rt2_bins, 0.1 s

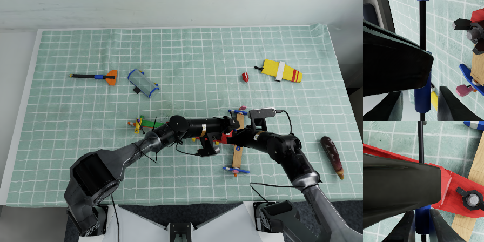R 248 -190 162, 42 29 -86, 18 -95 -24, 11. L 279 -179 161, 22 -85 -48, 11 51 -85, 26. Camera 6 0 928, 36 -1 -93, -2 -100 0

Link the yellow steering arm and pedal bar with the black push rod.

0 128 128 128 128 128 128 255 128 128 128 128 128 128 202
